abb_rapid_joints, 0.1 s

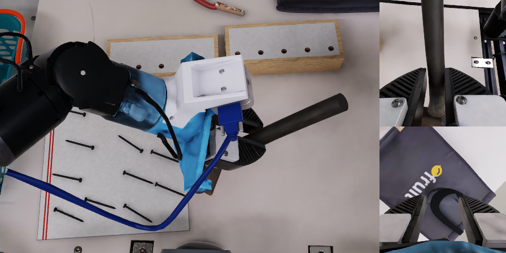R joints -10 56 -18 -44 -36 80, 328 -240 226, 96 25 -11, -10 70 70, 50. L joints -38 80 -61 -46 53 69, 191 -33 195, 1 -73 -68, -100 -6 5, 20. Camera 1 -1 708, 37 8 -93, 4 -100 -7
T_ROB_R: MoveAbsJ [-10.2,56.4,-17.7,-43.8,-35.7,80.4], vmax, fine, tool0;
T_ROB_R: g_MoveTo 49.8;
T_ROB_L: MoveAbsJ [-38.5,79.9,-60.8,-46.2,52.9,69.0], vmax, fine, tool0;
T_ROB_L: g_MoveTo 20.2;

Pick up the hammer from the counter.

T_ROB_R: MoveAbsJ [-8.3,52.9,-17.3,-52.7,-41.6,81.2], vmax, fine, tool0;
T_ROB_R: g_MoveTo 48.7;
T_ROB_L: MoveAbsJ [-30.7,71.3,-55.2,-63.4,55.1,75.5], vmax, fine, tool0;
T_ROB_L: g_MoveTo 0.0;
